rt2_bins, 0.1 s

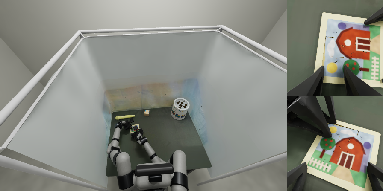R 491 117 17, 71 36 -61, 46 -89 1, 89. L 553 167 17, 6 -57 -82, -97 -21 8, 30. Camera -108 52 1245, 69 -4 -72, -7 -100 -1

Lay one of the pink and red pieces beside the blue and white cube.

0 128 128 128 128 128 128 2 128 128 128 129 121 128 172
